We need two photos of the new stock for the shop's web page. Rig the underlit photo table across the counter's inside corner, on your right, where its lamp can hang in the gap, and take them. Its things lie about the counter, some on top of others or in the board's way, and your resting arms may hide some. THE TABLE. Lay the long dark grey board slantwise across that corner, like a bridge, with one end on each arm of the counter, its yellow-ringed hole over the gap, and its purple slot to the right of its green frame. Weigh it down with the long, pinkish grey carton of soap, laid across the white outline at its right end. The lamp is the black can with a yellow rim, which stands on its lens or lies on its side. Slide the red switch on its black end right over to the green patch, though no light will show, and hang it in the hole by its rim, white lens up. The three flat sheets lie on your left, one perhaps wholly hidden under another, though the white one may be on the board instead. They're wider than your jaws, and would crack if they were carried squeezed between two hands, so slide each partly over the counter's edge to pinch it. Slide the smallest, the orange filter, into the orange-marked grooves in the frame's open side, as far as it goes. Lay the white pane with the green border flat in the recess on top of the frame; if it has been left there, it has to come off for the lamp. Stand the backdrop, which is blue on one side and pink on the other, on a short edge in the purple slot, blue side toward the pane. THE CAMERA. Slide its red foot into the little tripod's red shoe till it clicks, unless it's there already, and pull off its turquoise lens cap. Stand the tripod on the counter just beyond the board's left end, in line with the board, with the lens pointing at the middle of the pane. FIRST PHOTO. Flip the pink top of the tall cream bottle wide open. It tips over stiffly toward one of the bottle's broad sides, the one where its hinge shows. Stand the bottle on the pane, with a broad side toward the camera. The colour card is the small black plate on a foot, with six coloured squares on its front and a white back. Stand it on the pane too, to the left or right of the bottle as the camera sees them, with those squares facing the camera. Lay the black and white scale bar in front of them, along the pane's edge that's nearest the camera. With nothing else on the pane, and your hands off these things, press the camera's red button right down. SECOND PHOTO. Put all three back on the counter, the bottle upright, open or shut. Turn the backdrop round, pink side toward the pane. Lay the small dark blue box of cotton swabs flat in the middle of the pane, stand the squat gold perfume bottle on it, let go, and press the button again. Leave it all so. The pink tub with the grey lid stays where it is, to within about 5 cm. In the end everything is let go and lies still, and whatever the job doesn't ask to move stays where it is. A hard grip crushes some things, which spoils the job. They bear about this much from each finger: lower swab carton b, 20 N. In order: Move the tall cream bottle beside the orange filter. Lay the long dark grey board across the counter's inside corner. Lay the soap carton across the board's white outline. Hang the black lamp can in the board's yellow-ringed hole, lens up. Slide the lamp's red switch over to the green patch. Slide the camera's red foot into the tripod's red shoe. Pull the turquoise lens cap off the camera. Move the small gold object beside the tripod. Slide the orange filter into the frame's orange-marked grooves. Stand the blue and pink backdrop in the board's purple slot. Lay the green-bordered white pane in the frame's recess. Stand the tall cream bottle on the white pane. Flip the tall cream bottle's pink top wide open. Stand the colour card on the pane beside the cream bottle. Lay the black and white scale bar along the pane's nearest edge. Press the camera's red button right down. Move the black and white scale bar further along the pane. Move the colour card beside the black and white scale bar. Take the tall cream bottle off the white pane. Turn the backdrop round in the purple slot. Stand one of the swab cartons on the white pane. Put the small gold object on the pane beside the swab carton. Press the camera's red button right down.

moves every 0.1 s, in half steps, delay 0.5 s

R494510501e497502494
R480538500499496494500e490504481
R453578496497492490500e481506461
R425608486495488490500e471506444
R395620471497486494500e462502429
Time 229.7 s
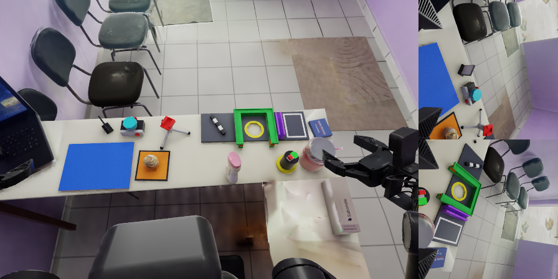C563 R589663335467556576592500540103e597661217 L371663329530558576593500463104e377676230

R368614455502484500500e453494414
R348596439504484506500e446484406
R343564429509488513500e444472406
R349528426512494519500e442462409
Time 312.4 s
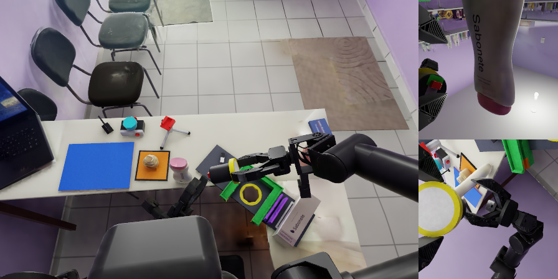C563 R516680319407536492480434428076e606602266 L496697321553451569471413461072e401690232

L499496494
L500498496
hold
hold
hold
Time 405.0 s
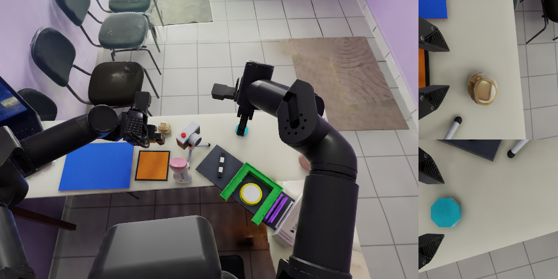C563 R534720380499600500529500596071e552611311 L446724365502597525600499495050e387633297

L500510500
L500522500
L502530500
L500522498
L500514496
L500514498
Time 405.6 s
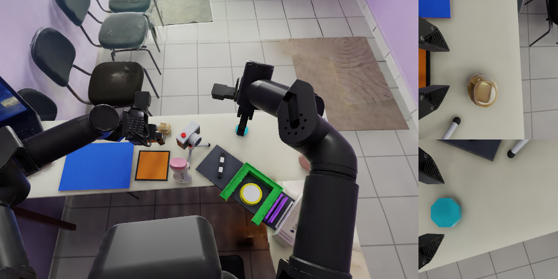C563 R534720380499600500529500596071e552611311 L446724365501597524600499498050e388634298

L500514498
L500512498
L499508492
L499504484
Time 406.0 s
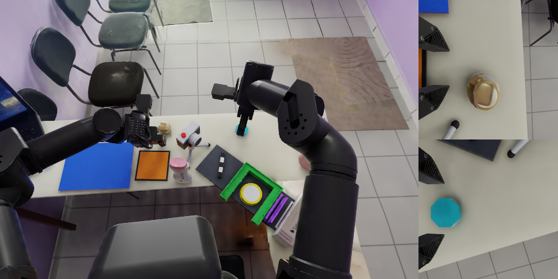C563 R534720380499600500529500596071e552611311 L446728365501597524600499498050e389635298

L496502476
L494502472500496502500
L494502472
L498504480
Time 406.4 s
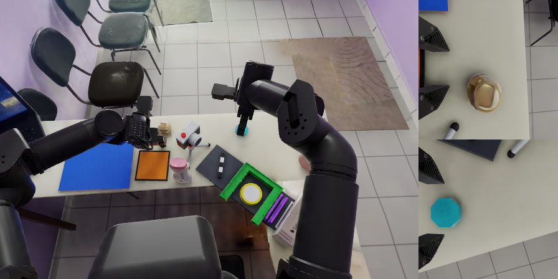C563 R534720380499600500529500596071e552611311 L447730365501597524600499498050e389636298

L496502482500496500500
L496500480
L496502476498496498500
L496502480
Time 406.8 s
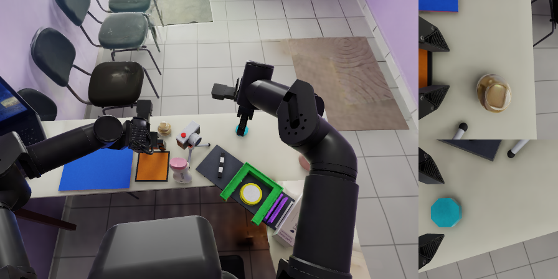C563 R534720380499600500529500596071e552611311 L447731361500597524600500499050e386637296

L496502482
L497502486
L495502488500498500500
L495500488
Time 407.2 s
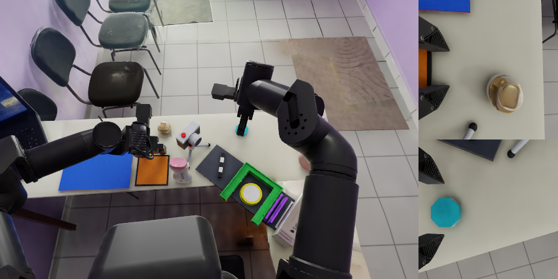C563 R534720380499600500529500596071e552611311 L446731357500597524600500501050e384638294

L497502486500498500500
L497502488
L497502488500498500500
L495502488
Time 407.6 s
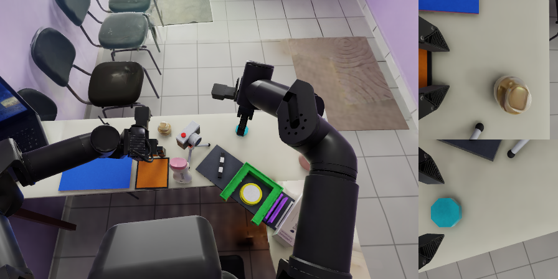C563 R534720380499600500529500596071e552611311 L446731354500597524600499502050e382638293

L495502488498498502500
L497502490
L499500492
L499500490500498498500
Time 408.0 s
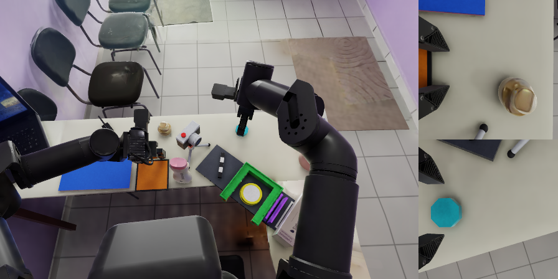C563 R534720380499600500529500596071e552611311 L446731352500597524600499504050e381639292

L497500490
L497502490
L499502490
L499502490
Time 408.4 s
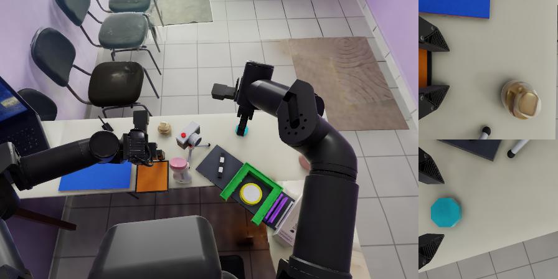C563 R534720380499600500529500596071e552611311 L446731351499597524600500505050e380639291

L497502490
L497500492
L496500496
hold
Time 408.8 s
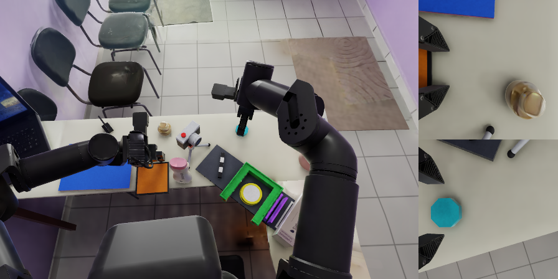C563 R534720380499600500529500596071e552611311 L446731349499597524600499506050e380639290

hold
hold
L498490500
L498478502
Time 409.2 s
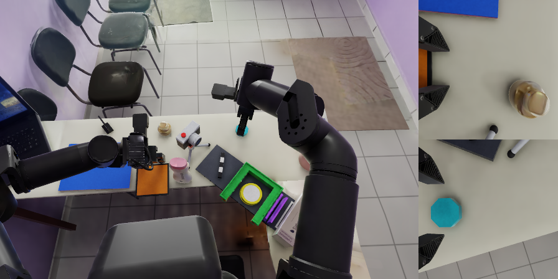C563 R534720380499600500529500596071e552611311 L446731348499597524600499506050e379639290

L499468506
L499464510
L501476508
L497484494504500498474
L496488480504498496474
L494490474504498496480
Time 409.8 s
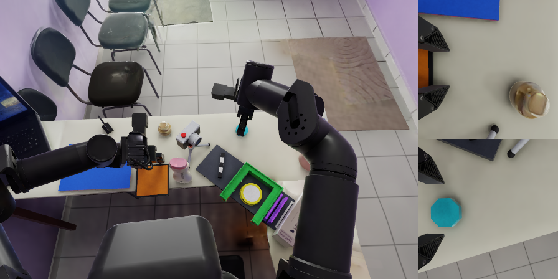C563 R534720380499600500529500596071e552611311 L446729347499597523600500506050e378638290

L494492472502498496492
L493492470501496494500
L494490472503496494500
L493492470503498494500
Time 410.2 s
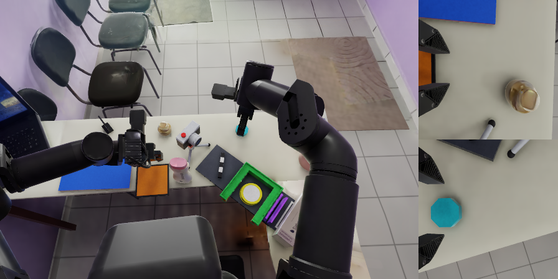C563 R534720380499600500529500596071e552611311 L446724347500597525600498506038e377637289

L494492472501498494500
L494492472503496494500
L496492472505496492500
L495496468503496492500
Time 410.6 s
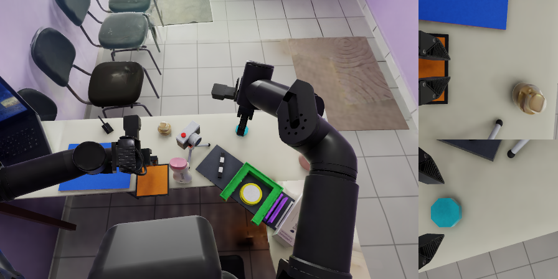C563 R534720380499600500529500596071e552611311 L445722342503596527599494509024e372637284

L491496471503496494500
L493494470503496492500
L495494468503496492500
L494496474501498494500
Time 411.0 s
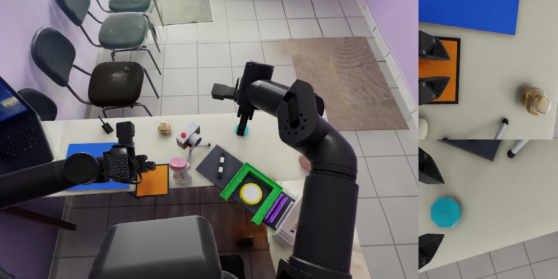C563 R534720380499600500529500596071e552611311 L444720336507595530599489510024e367636278

L496500472503496492500
L494500472505494490500
L495504464503494488500
L493502466505494488500
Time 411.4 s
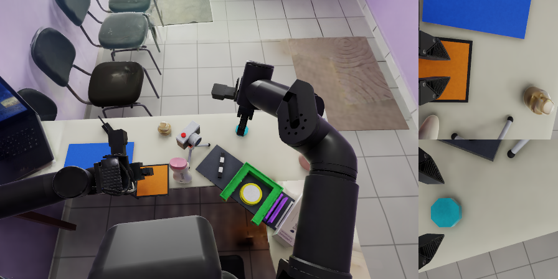C563 R534720380499600500529500596071e552611311 L443719331512594533598483513024e362636271

L493502468505494490500
L493504468505494488500
L495502466505494486500
L491504463505492488500
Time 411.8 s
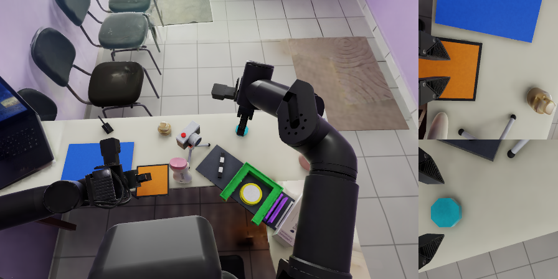C563 R534720380499600500529500596072e552611311 L443718326517591537596476515024e358635264

L493504464505492488500
L495506468501494490500
L493506470503494490500
L496502472507494485500
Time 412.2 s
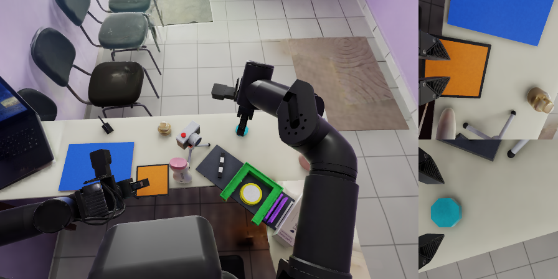C563 R534720380499600500529500596072e552611311 L442717321525587542592466517024e355634255

L493506462505494486500
L491506463505492488500
L494506472501494492500
L497508470501494488500
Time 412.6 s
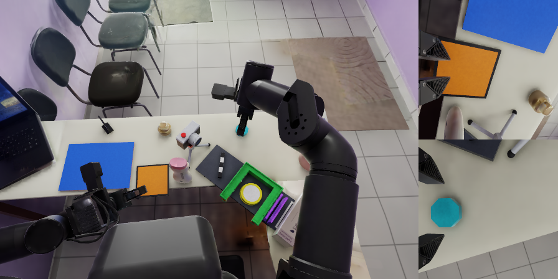C563 R534720380499600500529500596072e552611311 L441717315530583547588457520024e352632247

L498500474509492483500
L493508462507492483500
L495508466503494488500
L495508468505492486500
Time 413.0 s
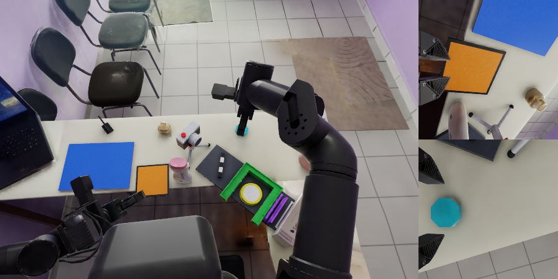C563 R534720380499600500529500596072e552611311 L441717310536577553582447521024e351630239

L497504470510490477500
L495512466504490482500
L497512468506490479500
L504504474514488471500
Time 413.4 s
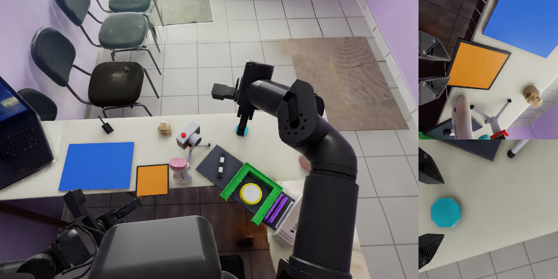C563 R534720380499600500529500596072e552611311 L441717306542569560575437521024e351628235

L504512472512486471500
L508510473511488469500
L510508481511488469500
L509508485514488471500
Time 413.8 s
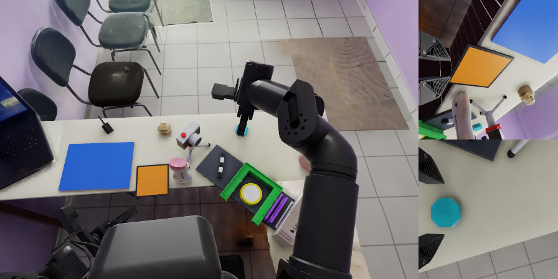C563 R534720380499600500529500596072e552611311 L440716301546557568563425521024e351630233

L513504487515488469500
L511506489513488469500
L512514501510490475500
L511522511509492483500
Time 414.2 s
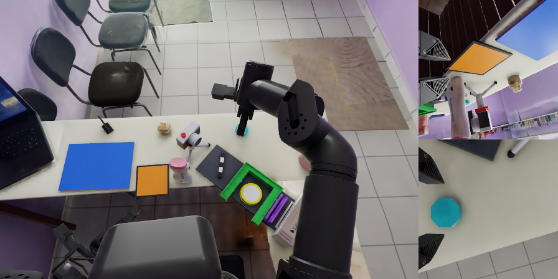C563 R534720380499600500529500596072e552611311 L439716298549538578542411516024e353638236

L513522515509494485500
L513522513507496485500
L509512507503498492500
L505512508502498496500
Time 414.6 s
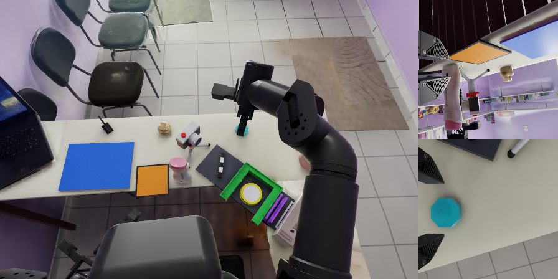C563 R534720380499600500529500596072e552611311 L440717297547518586520403510024e357649239

L505514510502498496500
L507514511503498494500
L507514509503498494500
L507514509
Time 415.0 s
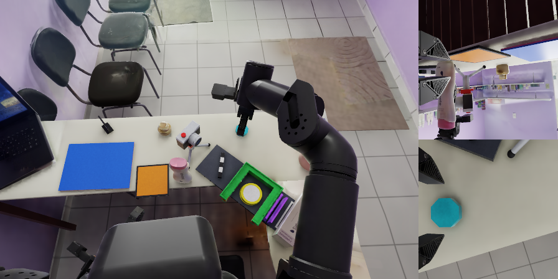C563 R534720380499600500529500596072e552611311 L442721300545509589510401505024e361657241

L507512507502500496500
L505508508
L503508508502498498500
L505508508
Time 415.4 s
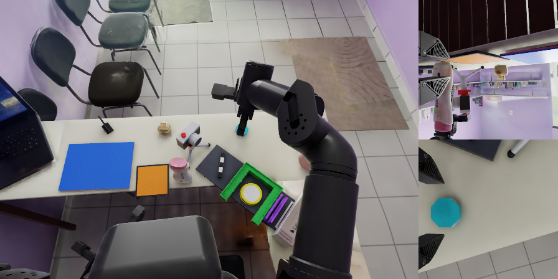C563 R534720380499600500529500596072e552611311 L442724301543506590507400503024e363660241

L506508505502500496500
L504506504
L502506504
L503506506500498498500
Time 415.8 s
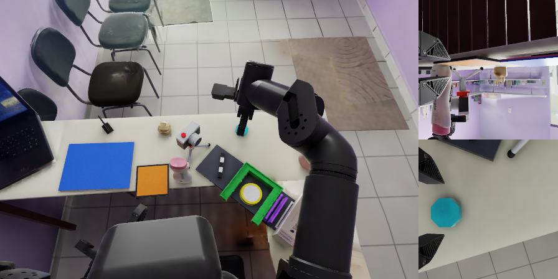C563 R534720380499600500529500596072e552611311 L442726303543504590505400502024e364662242

L503506506
L504504504502500496500
L504506504
L504506506
